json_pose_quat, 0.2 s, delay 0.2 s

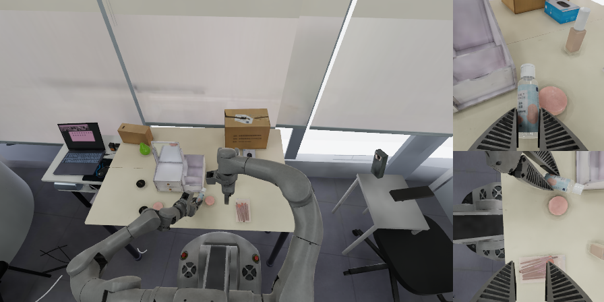R 501 -49 205, 0 0 -100, 100 -4 0, 44. L 562 117 52, 64 -29 -71, -42 -91 -1, 29. Camera -78 -66 1264, 64 2 -77, 3 -100 0
{"right": {"position": [0.501, -0.049, 0.205], "rotation": [0.001, 0.722, 0.692, 0.001], "gripper": 0.044}, "left": {"position": [0.562, 0.117, 0.052], "rotation": [0.077, 0.902, -0.202, 0.373], "gripper": 0.029}}

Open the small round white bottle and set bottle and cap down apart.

{"right": {"position": [0.500, -0.049, 0.205], "gripper": 0.043}, "left": {"position": [0.557, 0.118, 0.054], "rotation": [0.085, 0.893, -0.202, 0.392], "gripper": 0.018}}
